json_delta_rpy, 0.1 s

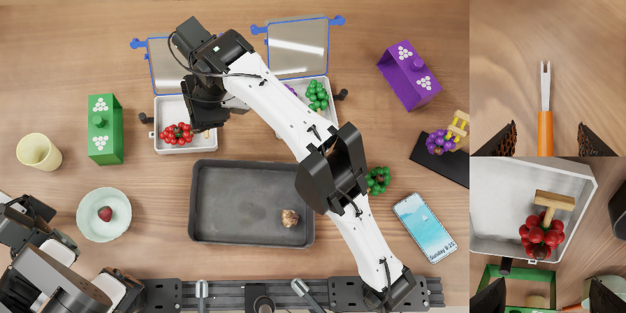R 361 120 125, -9 36 -93, -97 -25 -1, 55. L 181 508 60, 46 66 -59, 82 -57 0, 46. Camera 28 34 902, 30 0 -95, -2 -100 -1

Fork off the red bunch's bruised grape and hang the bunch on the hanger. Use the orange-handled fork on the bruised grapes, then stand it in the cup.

{"right": {"position": {"x": 0.2, "y": 0.3, "z": -0.6}, "rotation": {"roll": 0.1, "pitch": -0.1, "yaw": 0.2}, "grip": 0.58}, "left": {"position": {"x": 1.3, "y": -0.1, "z": 0.2}, "rotation": {"roll": 0.1, "pitch": -0.2, "yaw": -0.6}, "grip": 0.48}}
